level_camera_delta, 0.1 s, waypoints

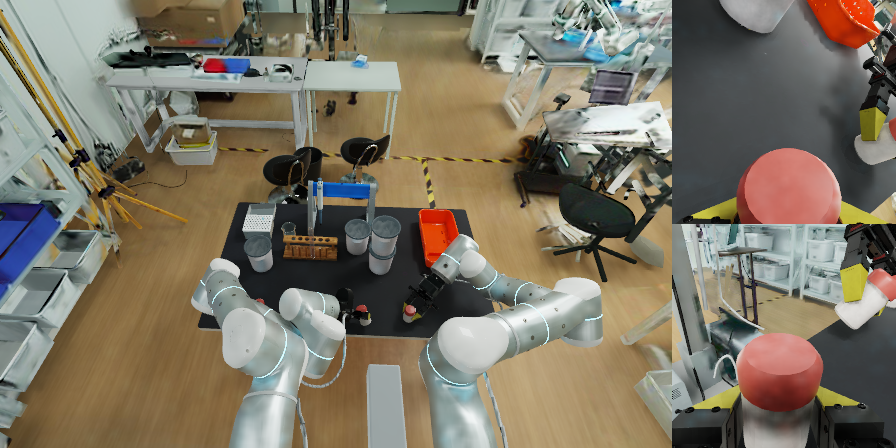R 285 1225 628, -66 40 -64, -69 2 72, 41. L 106 1209 614, 67 70 26, 73 -56 -38, 40. Camera 1269, 0 75 67, 100 0 0

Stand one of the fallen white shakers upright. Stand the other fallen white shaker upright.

R503516503500501501484 L494509505560574511484
